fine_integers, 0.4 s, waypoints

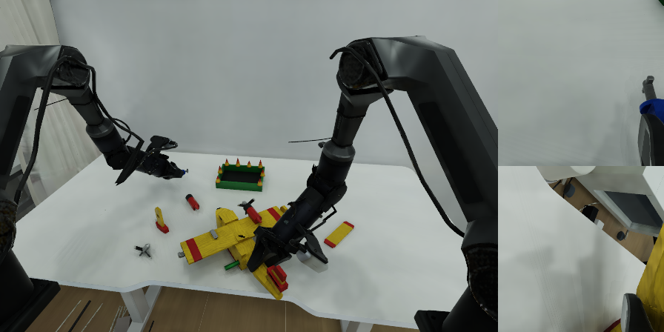R 180 -39 43, -40 58 -71, -41 58 71, 30. L 495 242 55, 63 -42 -65, -49 -87 9, 7. Camera -175 -57 511, 85 9 -52, 11 -99 0
18037,-3921,4265,8156,-25861,-10720,2995,49511,24189,5483,25434,-6135,11288,658

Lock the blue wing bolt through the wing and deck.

18031,-3928,4263,8160,-25861,-10709,0,49922,23416,6960,26550,-2216,10572,0
